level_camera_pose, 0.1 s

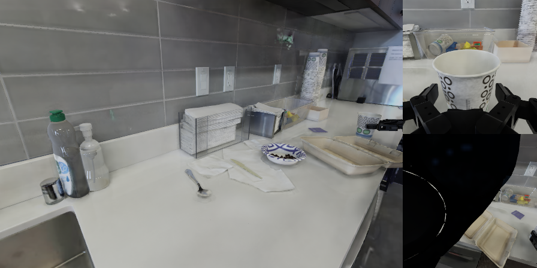R 771 271 846, -61 22 76, 78 1 62, 85. Camera 341, 0 35 94, 100 0 0
R693568461439522576578501562085

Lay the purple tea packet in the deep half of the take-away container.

R696565458439522576578500563085
